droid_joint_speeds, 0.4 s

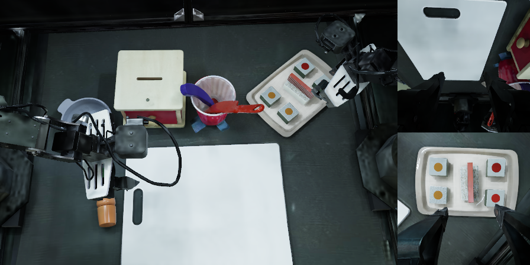R joints -44 -36 60 -4 34 10, 172 -291 123, 37 33 -87, 66 -75 0, 55. L joints -4 -17 38 6 37 -10, -11 116 160, 1 -51 -86, 100 2 0, 57. Camera -215 -2 866, 35 -1 -94, -4 -100 0

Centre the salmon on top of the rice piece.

done
